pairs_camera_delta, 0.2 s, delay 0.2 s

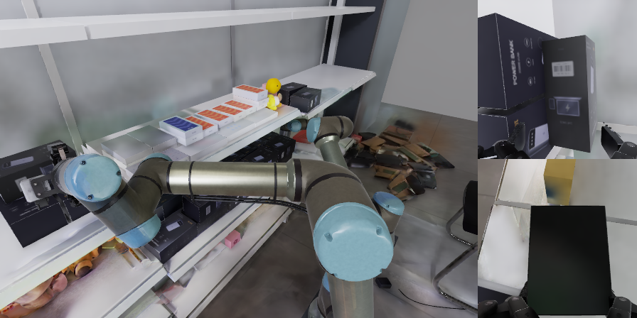R 279 11 1806, -15 95 28, -85 -27 44, 72. L -436 38 648, -68 2 73, -24 -95 -20, 87. Camera 830, 0 -85 -52

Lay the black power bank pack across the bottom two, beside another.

R: position x=+93 y=+35 z=-86 rotation rx=-5.4 ry=-15.0 rz=+0.3 grip=-40 | L: position x=+124 y=+5 z=+34 rotation rx=-10.7 ry=+6.0 rz=+18.5 grip=+1
